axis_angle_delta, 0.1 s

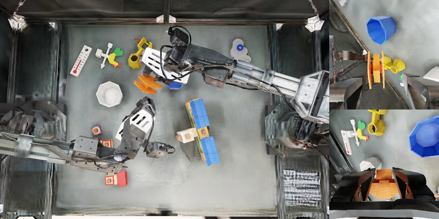R 170 48 163, 4 46 -89, -34 -83 -44, 32. L 77 69 196, 68 -23 -70, -48 58 -66, 54. Camera -8 10 864, 10 -1 -100, 1 -100 1

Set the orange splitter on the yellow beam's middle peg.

right position: -2.0 -0.5 -0.5; rotation: -0.20 0.84 -0.50 5.0; gripper: 1.9
left position: 0.6 -0.5 0.2; rotation: -0.78 -0.54 -0.30 1.5; gripper: 5.5
